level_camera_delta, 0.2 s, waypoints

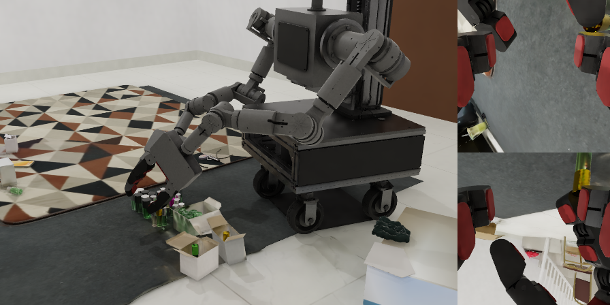R -308 792 1712, -34 53 -78, 94 16 -31, 106. L -307 770 1682, -57 72 40, 54 70 -47, 106. Camera 947, 0 34 94, 100 0 0

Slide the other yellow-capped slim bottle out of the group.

R500498495500500500500 L501499497501499499499
